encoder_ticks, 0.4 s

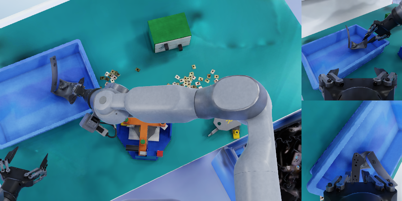R joints -156 -90 92 81 1 -24 -26, 514 240 55, 42 50 -76, 29 72 63, 26. L joints 120 -72 -72 -136 -26 29 28, 299 347 139, 79 -18 -58, -24 -97 -2, 90. Camera 115 3 1254, 29 0 -96, -2 -100 0
275,1026,3098,2972,2054,1779,1747,26,3417,1233,1228,502,1754,2383,2367,90

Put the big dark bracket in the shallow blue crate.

268,1026,3095,2966,2049,1781,1753,7,3417,1233,1228,502,1754,2383,2367,90
